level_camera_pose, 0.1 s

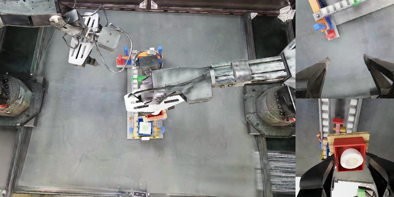R 26 612 158, -1 100 6, 98 0 19, 48. L -141 604 330, 27 96 5, -25 12 -96, 61. Camera 784, 1 96 29, 100 -1 0
R506653290499600506598500519048 L465651332527596505475512404061

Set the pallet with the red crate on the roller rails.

R505654297500600507599499516003 L462652333528596506483511402062
